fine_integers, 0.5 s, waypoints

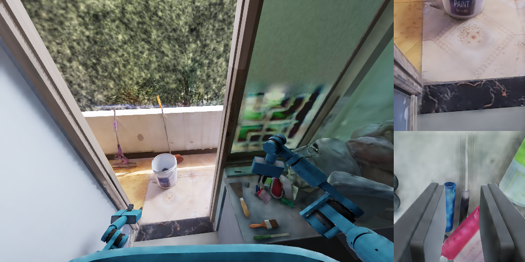R 531 -378 59, 0 1 -100, -28 -96 -1, 17. L 512 420 -215, 70 1 -71, 0 -100 -2, 72. Base. Camera 57 0 742, 82 -1 -57, -2 -100 -1
53067,-37753,5941,-31007,4452,32,1691,51188,42042,-21462,-28899,68,-11909,7200,0,0,0

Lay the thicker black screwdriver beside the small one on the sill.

52912,-37897,5312,-30995,4425,21,1459,51169,42047,-21453,-28886,71,-11909,7200,-1,0,-1
